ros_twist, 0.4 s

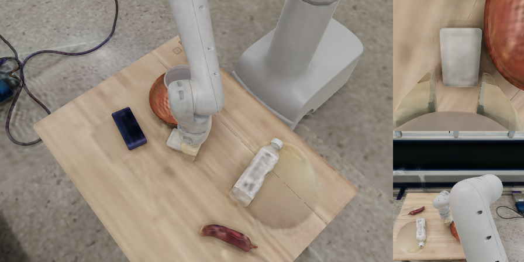R 585 89 20, 3 0 -100, -90 -44 -2, 79. Camera 841 381 888, -30 -34 -89, -75 66 0

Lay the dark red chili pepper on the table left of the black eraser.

twist: {linear: {x: 0.001, y: 0.000, z: -0.004}, angular: {x: 0.00, y: 0.00, z: 0.00}}
gripper: {position: 0.043}
